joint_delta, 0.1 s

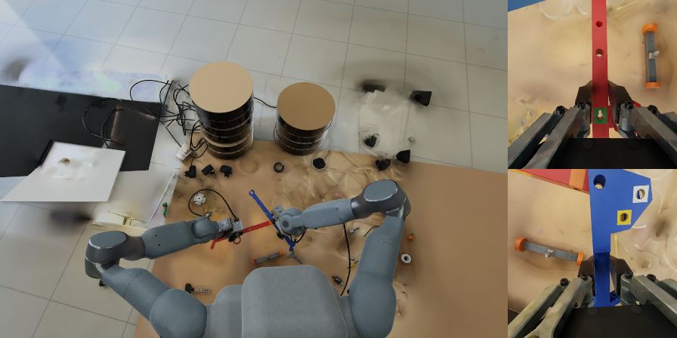R joints 17 62 -100 103 130 -26 43, 315 -98 145, 0 0 -100, 55 -84 0, 18. L joints -2 -36 87 -103 -48 19 8, 340 99 154, 13 -48 -87, -97 -26 0, 18. Camera 66 52 1517, 40 -2 -92, -5 -100 0

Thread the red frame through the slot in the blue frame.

R517522480502517520491482 L500500500500500500500482
